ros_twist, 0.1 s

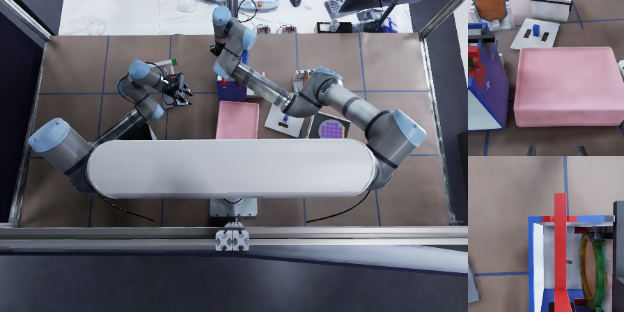R 648 34 310, 0 0 -100, -6 -100 0, 14. L 434 204 302, -7 -57 -82, -99 11 1, 42. Camera -141 -15 1607, 21 1 -98, -1 -100 -1

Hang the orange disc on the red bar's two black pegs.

right_twist: {linear: {x: 0.000, y: -0.003, z: 0.005}, angular: {x: 0.00, y: 0.00, z: 0.00}}
right_gripper: {position: 0.000}
left_twist: {linear: {x: 0.000, y: 0.000, z: 0.000}, angular: {x: 0.00, y: 0.00, z: 0.00}}
left_gripper: {position: 0.042}
